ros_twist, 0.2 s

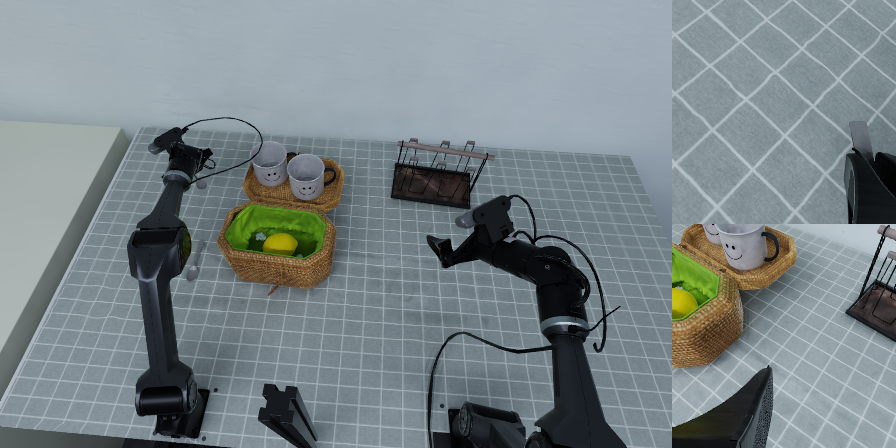R 321 -223 271, 67 46 -58, 56 -83 0, 99. L 597 448 74, 50 36 -79, 68 -73 10, 9. Camera -96 -22 911, 54 4 -84, 8 -100 1

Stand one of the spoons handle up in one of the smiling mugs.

right_twist: {linear: {x: 0.000, y: 0.000, z: 0.000}, angular: {x: 0.00, y: 0.00, z: 0.00}}
right_gripper: {position: 0.100}
left_twist: {linear: {x: -0.005, y: -0.188, z: 0.214}, angular: {x: 0.14, y: -0.40, z: -0.69}}
left_gripper: {position: 0.000}
